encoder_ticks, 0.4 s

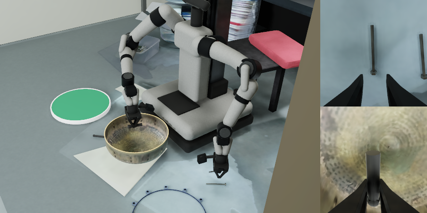R joints -42 29 -68 -101 -47 -11 -77, 373 5 162, -1 0 -100, 29 96 0, 15. L joints -17 92 -64 -102 36 23 -16, 179 458 72, 0 0 -100, -64 -77 0, 30. Camera 1105 1315 1300, -47 -68 -56, -82 57 0
1567,2381,1271,904,1515,1922,1167,15,1850,3089,1315,893,2453,2308,1868,30

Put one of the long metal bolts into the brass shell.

1595,2332,1270,972,1476,1896,1187,0,1850,3089,1315,893,2453,2308,1868,30
